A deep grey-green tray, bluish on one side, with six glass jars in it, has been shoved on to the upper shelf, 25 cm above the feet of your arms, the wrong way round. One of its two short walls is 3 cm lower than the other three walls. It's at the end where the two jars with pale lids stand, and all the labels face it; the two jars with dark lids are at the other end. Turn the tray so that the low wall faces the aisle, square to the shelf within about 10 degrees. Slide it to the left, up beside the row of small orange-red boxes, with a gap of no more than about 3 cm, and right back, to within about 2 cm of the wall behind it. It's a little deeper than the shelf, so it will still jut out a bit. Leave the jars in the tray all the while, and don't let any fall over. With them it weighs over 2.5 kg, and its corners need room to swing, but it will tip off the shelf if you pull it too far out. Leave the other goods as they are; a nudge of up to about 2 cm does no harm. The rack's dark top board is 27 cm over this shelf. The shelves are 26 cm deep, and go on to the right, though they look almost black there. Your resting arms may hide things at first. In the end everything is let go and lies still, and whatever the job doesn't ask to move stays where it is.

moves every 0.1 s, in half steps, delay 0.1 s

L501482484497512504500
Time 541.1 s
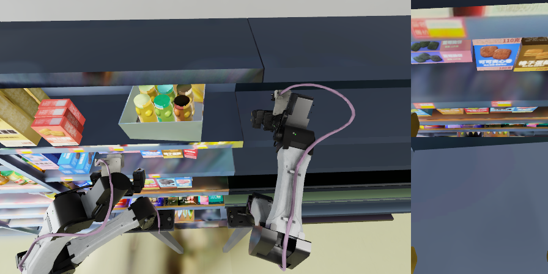C556 R559633363500556583600501500094 L433653318497554584600502503095

L504466467494522505500
L505416451501526502500
L508382440507526501500
L521362443513522503500
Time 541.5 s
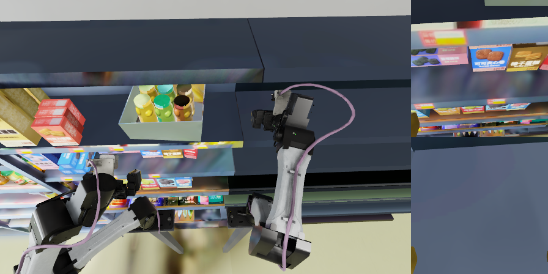C556 R559633363500556583600501500094 L432644313503552585600498497095

L532358448515520504500
L547364455515518508500
L555364457517518507500
L557370458520516508500
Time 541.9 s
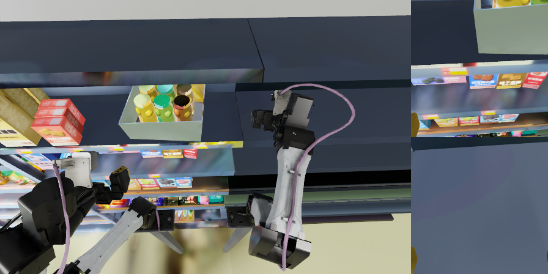C556 R559633363500556583600501500094 L434618304505542591600496497095

L558374456521514507500
L550394462521510507500
L545412469520506508500
L531442482514502506500
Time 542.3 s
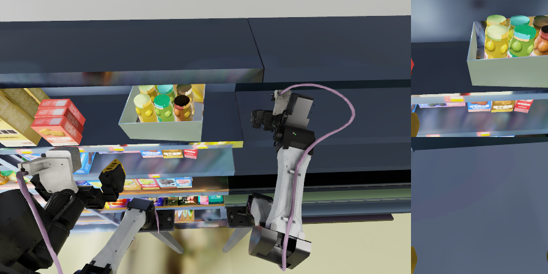C556 R559634363500556583600501500094 L440596297502527596600498498095

L520456490509498505500
L512478501
L509490505
L506502508497504504500
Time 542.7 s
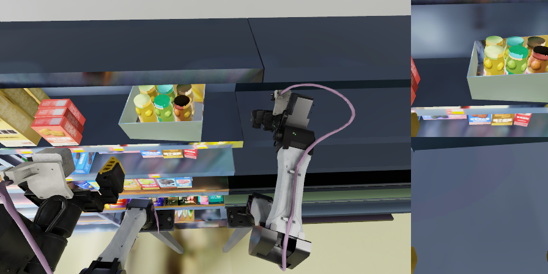C556 R559634363500556583600501500094 L442588294499520598600499501095

L505502506
L505502506
L505500506
L504500504
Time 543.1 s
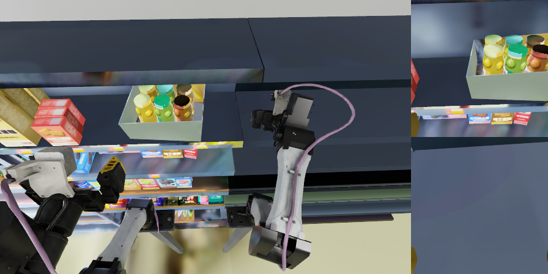C556 R559634363500556583600501500094 L442588294500521598600500500095

L504498503
L502500504
hold
hold
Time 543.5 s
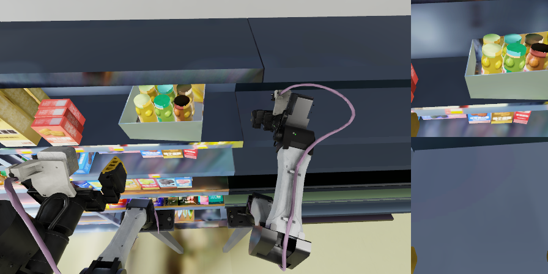C556 R559634363500556583600501500094 L443589295501522598600501499095

L500496500
L500496500
L500496500
L500496500
L500496500
L500496500
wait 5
R478486506515486504460 L520498526500506504460
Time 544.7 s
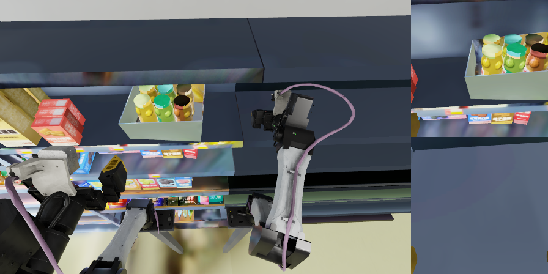C556 R559634363500556583600501500094 L443588295501521598600501499095

R457474512529472508460 L539494552501510511460
R428468517540454514460 L547506586496510515460
R414460520547444515460 L549520608494510519460
R407456528544438516460 L534528610493510517460
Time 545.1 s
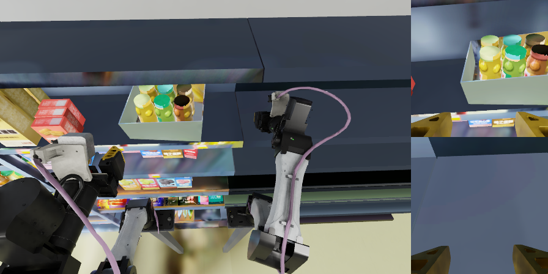C556 R554633364487548587599506512035 L447590303498524597600505501036

R405454533541434515475 L522528603495512516473
R403448539537432515492 L508526592501516515490
R402452541532430515500 L496530587503518514500
R404458541530430516500 L475534581505522515500
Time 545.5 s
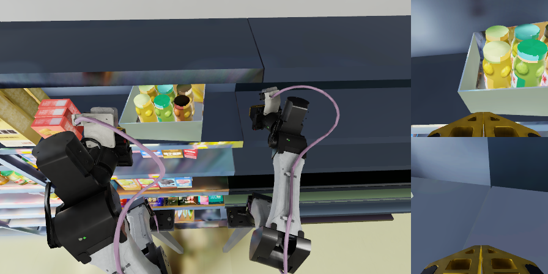C556 R541629369459531586591510541000 L446598321492532594599509505000

R408454534532430515500 L462532577509524518500
R411452524534430515500 L439538570515530517500
R414448516535430516500 L406538562520524517500
R419452507534430515500 L415560562523546511500
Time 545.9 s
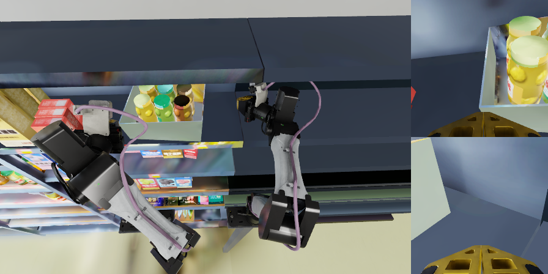C556 R529628377431520570572512568000 L432607333489533594599513507000

R422452500536430514500 L433574567524562508500
R423454493535432512500 L463580570521562503500
R426460490532434511500 L489578577517562498500
R433468491526444507500 L529564573512560496500
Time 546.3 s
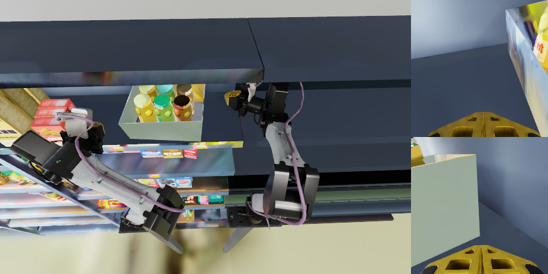C556 R517627381411507546546508588000 L416624345513528595599506485000

R442476495519454506500 L552550564506554495500
R454482498511466504500 L558528541504540496500
R464490504505476502500 L555522526502532490500
R479492502503486501500 L540512509500520491500
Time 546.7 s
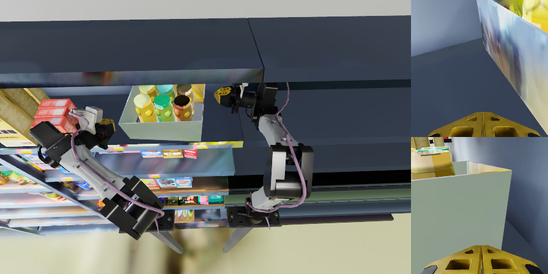C556 R508626382403502526526502597000 L421634356538527589592503460000

R488492499501492502500 L530504501501512493500
R494492496 L523500493501508493500
R496492497 L523498493502506495500
R496496497 L525498492501506493500
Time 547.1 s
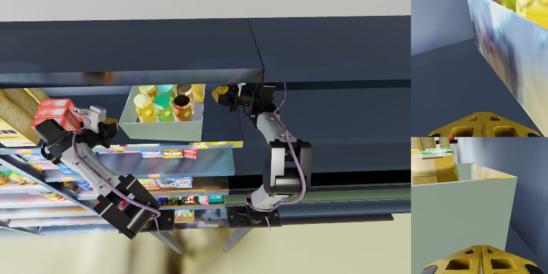C556 R506625382403501523523501597000 L422635357542527587590502456000

R496498497 L525498492501506493500
R497498499 L521494492501506493500
L516494492500504496500
L511498495
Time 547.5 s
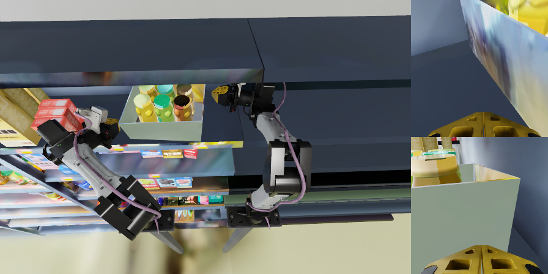C556 R506625382402501522522502598000 L424635357544525586589501454000

L505498497
hold
hold
hold
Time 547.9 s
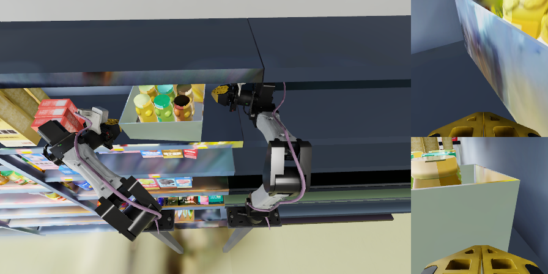C556 R506624382402500521521502598000 L425635356545525586589499453000

hold
hold
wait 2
R482500500 L514474493511508490500
R466498499500504500500 L530452485522518480500
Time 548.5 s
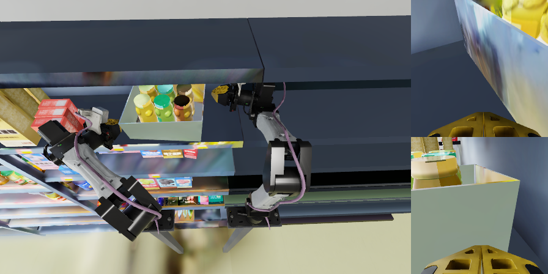C556 R506624382402500521521502598000 L425635356546525585588499453000

R460496495502500499500 L542456481519520480500
R466494494502500499500 L547466481511516481500
R478494500 L548484476500510487500
R480494505503502501500 L549494469491506491500
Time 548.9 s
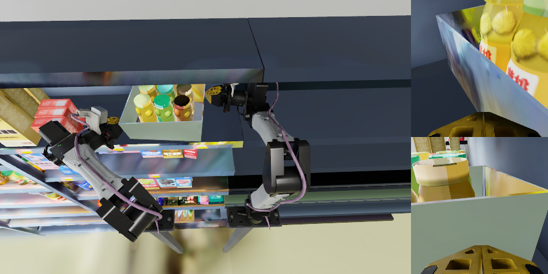C556 R500624380401501517517502598000 L430630355553516583585496447000

R474492515504504500500 L551500459484502495500
R466492521504504500500 L549504451478498500500
R457494521 L544506449475496503500
R451494518503502501500 L541508448473494504500
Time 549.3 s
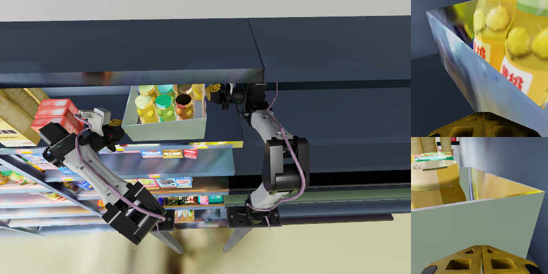C556 R499624384402501522522501598000 L432630351550522584586495449000

R442496513 L535510449469490504500
R436498509503500501500 L532512448466488503500
R431498505503498501500 L528512448466486503500
R427498500503496501500 L526512449465484502500
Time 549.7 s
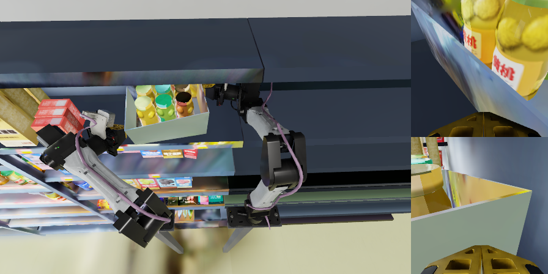C556 R494623390404500529529500596000 L434630345541537583590497457000

R424498495503494501500 L532510451468488503500
R423500489500492500500 L538508450470492503500
R428500480500488500500 L548502456476502496500
R431502474500484500500 L557496463481512489500
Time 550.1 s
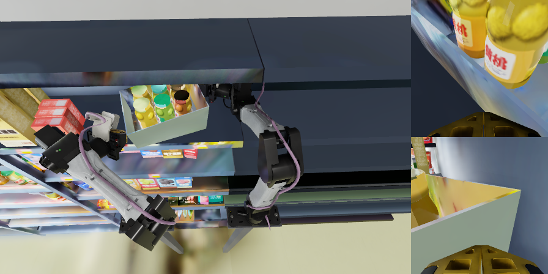C556 R488623394406500534534500594000 L436630339532549581593500463000

R491508478496490497500 L574494470486518485500
R549514482494496496500 L591492471488520484500
R600512459494494496500 L604490471489524483500
R638506436496494497500 L608484469493524481500
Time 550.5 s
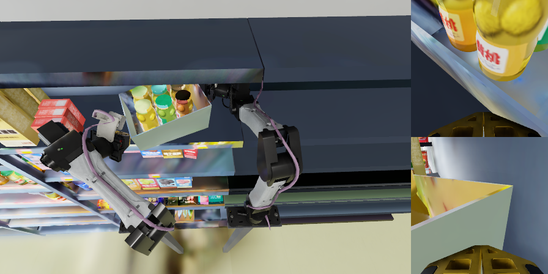C556 R490624395406501534534502594000 L440630337534555576591503458000

R647496432502500499500 L594484474495522485500
R630492434504502500500 L577488480496522491500
R608502442502504499500 L568488484498526496500
R596510450500506500500 L563488491503532496500
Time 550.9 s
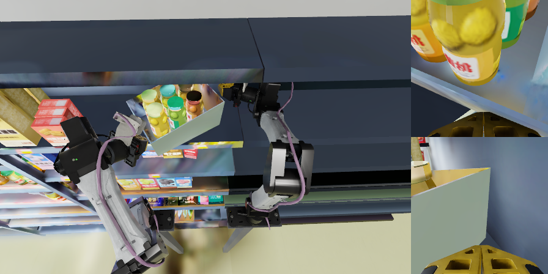C556 R515623388408501539539502592000 L455629332544558568583503444000

R584512454500508500500 L564486498506536495500
R576512456500510500500 L563484505509538496500
R563508456500510500500 L567480509512540496500
R557506456500510500500 L568480516513540496500
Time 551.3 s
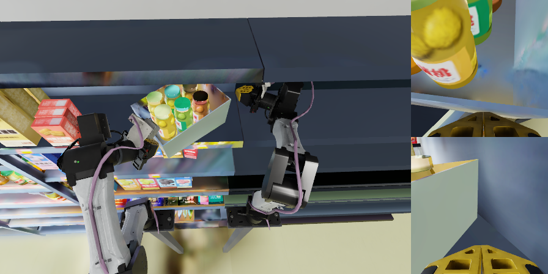C556 R530624383411501546546503589000 L464630328555561557570503429000

R545508456500508500500 L569478522516538492500
R539512456498508501500 L570478530518536491500
R529516455496506502500 L575480534520538490500
R521516452496506502500 L579482537519540488500
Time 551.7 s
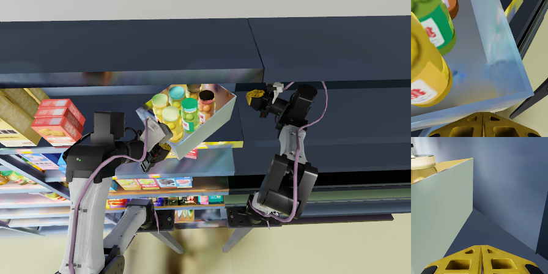C556 R538624378414500552552502586000 L475629324567560543551504414000

R513514449496506502519 L578486540517540489500
R506514448496504502519 L580490541516540488500
R497514448496504502532 L565498537509530491500
R492516448495504503519 L551508535502520495500
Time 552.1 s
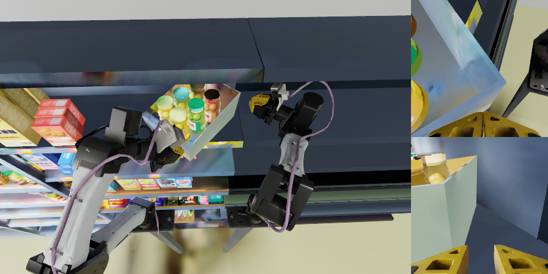C556 R541624371416500554554502584023 L485630321576559526530502405000

R483518448495504503529 L509512505489496501500
R479520448495504503520 L472516471479476508500
R473522451496502502529 L433486459487446506500
R470524452496502502519 L401460448500424504500
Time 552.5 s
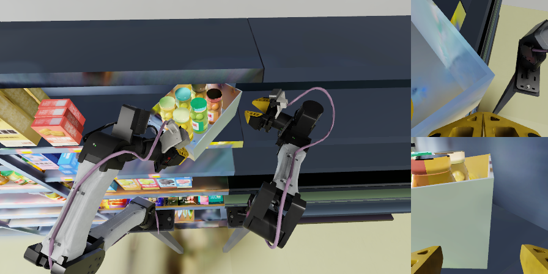C556 R538625363417500555555502583061 L486631318577561520528495404000

R464524458496500502529 L388428450514412497500
R461524461496498502520 L389422461517406494500
R461522470496496502510 L394432474511406490519
R465522479495496503500 L396438484508406489519
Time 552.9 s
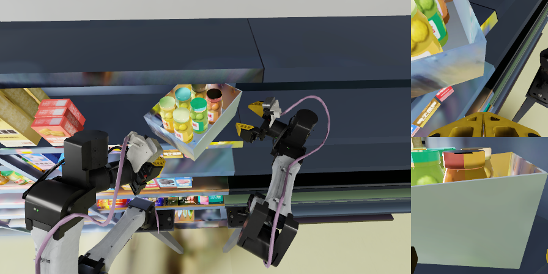C556 R531626355415500552552499585094 L471616307566551555562505422002

R473522486495498503500 L392432484513406487532
R482520491494498501500 L389424483518402487520
R492518497492502502500 L389422479522404485529
R498516501494504501500 L392422475523408484520
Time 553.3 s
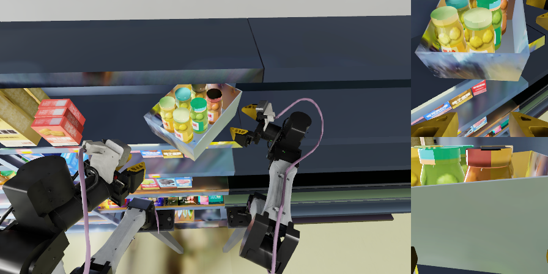C556 R526627353412500548548500588094 L458603301540539583589506454041

R501510502 L408434481520422486529
R503506501 L423444489515432486519
R501506502 L444460503508450489529
R500504500 L461468511505464493520
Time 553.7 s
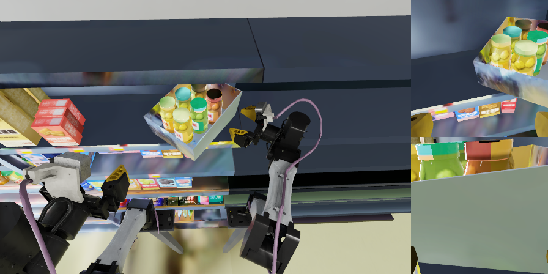C556 R526628353412501548548502587094 L447591293513523596599503486079

L471482519500476496510
L478490520498482496500
R501504502 L482494522498484496500
R501506502 L483494524496486497500
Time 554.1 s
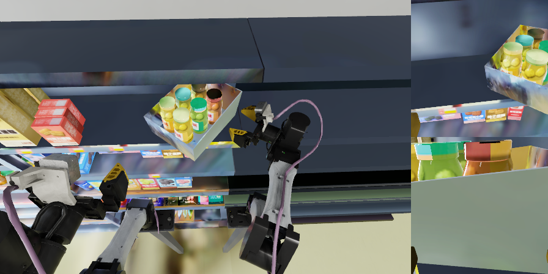C556 R526628353413501550550501587094 L445589292507521598600501492093

R500504500 L483494524497486499500
R500504500 L483494524497486499500
R500504500 L486494522499488498500
R500504500 L492494515502492499500
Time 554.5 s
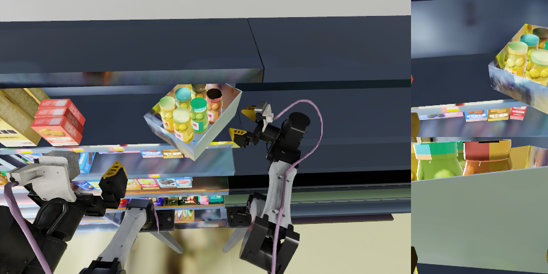C556 R526628353413501550550501587094 L444589293504522597600501496093

R500504500 L495492507
L498490501
L499492498
L501496497
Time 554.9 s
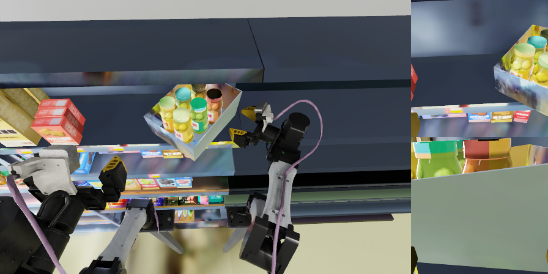C556 R526628353413501550550501587094 L443589295501522598600500499093

hold
hold
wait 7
R497502513498512501500
R495502527497524499500
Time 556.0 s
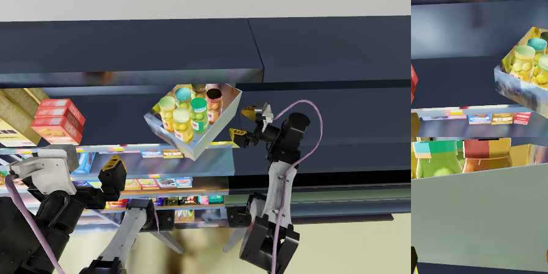C556 R526629353414501550550501586094 L443588295500521598600500499093

R488500526498528501500
R487496524498528501500
R487496515499524503500
R486494512501522502500
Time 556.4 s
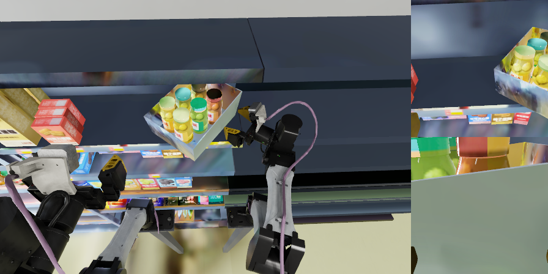C556 R522629355418502557557501582094 L443588295500521598600500499093

R481494507501512502500
R478492504503502501500
R480494505503496501500
R480494505503494501500
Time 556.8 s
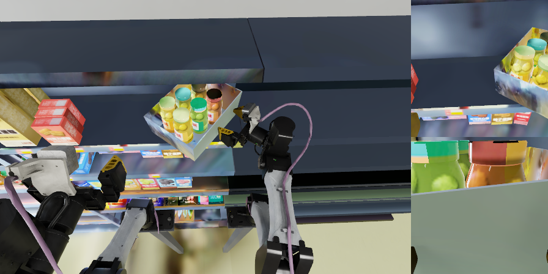C556 R518628354419501558558499581094 L443588295500521598600500499093

R478492509503492501500
R470492511503490501500
R461492512503488501500
R500500500500500500500
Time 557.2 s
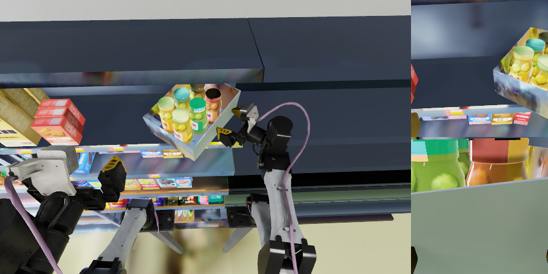C556 R517629354418501558558499582094 L443588295500521598600500499093

R500500500500500500500
R508500498
hold
hold
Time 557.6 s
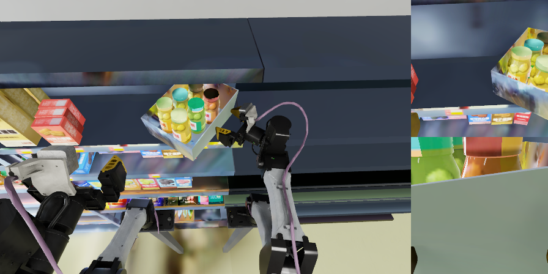C556 R516630355418502558558500582094 L443588295500521598600500499093

hold
hold
R483488479503484501500
R465480461505466502500
R453478454507460501500
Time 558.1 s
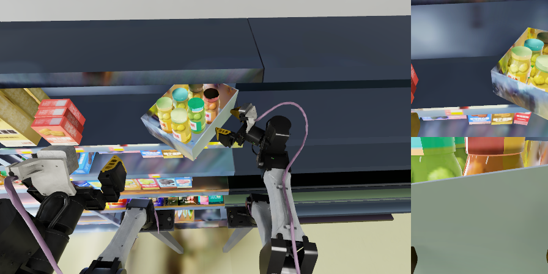C556 R515630354417502555555501583094 L443588295500521598600500499093

R451474455512460501500
R451474464512464501500
R452474470512466501500
R455476477509470500500
